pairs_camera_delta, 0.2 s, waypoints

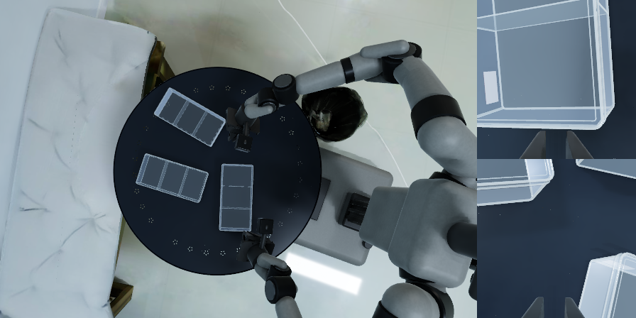R -20 -65 1129, -40 54 74, -92 -24 -31, 10. L 24 232 1121, -30 -38 88, 92 14 37, 9. Camera 1216, 0 -6 -100

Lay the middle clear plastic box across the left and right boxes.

R: position x=+5 y=+11 z=+2 rotation rx=+1.4 ry=-2.3 rz=-2.3 grip=-1 | L: position x=-9 y=+2 z=-2 rotation rx=+1.8 ry=-2.0 rz=+0.1 grip=+1
